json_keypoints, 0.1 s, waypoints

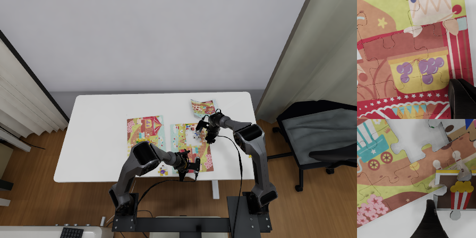R 355 -139 46, -2 -1 -100, 90 -44 -1, 52. L 179 18 15, 10 -17 -98, -98 12 -13, 0. Camera -142 33 1144, 50 2 -87, -1 -100 -2
{"right": {"points": [357.3, -138.1, 166.4, 323.0, -123.8, 46.8, 387.4, -155.0, 46.0]}, "left": {"points": [166.5, 37.8, 133.0, 169.2, 19.0, 14.1, 188.8, 16.5, 16.6]}}

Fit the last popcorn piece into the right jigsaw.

{"right": {"points": [375.3, -121.6, 175.2, 344.5, -109.6, 54.8, 409.2, -133.8, 55.6]}, "left": {"points": [163.7, 41.9, 121.5, 165.1, 25.1, 2.2, 184.8, 22.6, 4.5]}}
